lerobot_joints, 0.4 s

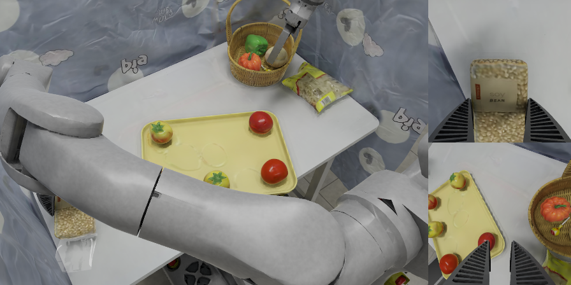R joints 46 -43 -144 -81 103 -57 35, 549 -231 213, 8 35 -93, 54 -80 -25, 37. L joints -25 40 142 -63 -91 66 -31, 509 422 68, -9 3 -100, -35 -94 1, 94. Camera -46 379 906, 50 -34 -80, -56 -83 0
{"right_j1.pos": 45.7, "right_j2.pos": -43.5, "right_j3.pos": -143.8, "right_j4.pos": -81.0, "right_j5.pos": 103.0, "right_j6.pos": -57.1, "right_j7.pos": 34.6, "right_grip.pos": 31, "left_j1.pos": -25.2, "left_j2.pos": 40.1, "left_j3.pos": 142.4, "left_j4.pos": -62.6, "left_j5.pos": -90.6, "left_j6.pos": 66.5, "left_j7.pos": -30.6, "left_grip.pos": 78}

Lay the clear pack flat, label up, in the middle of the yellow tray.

{"right_j1.pos": 45.7, "right_j2.pos": -43.5, "right_j3.pos": -143.8, "right_j4.pos": -81.0, "right_j5.pos": 103.0, "right_j6.pos": -57.1, "right_j7.pos": 34.6, "right_grip.pos": 32, "left_j1.pos": -25.4, "left_j2.pos": 40.0, "left_j3.pos": 142.5, "left_j4.pos": -62.5, "left_j5.pos": -90.6, "left_j6.pos": 66.1, "left_j7.pos": -30.6, "left_grip.pos": 69}
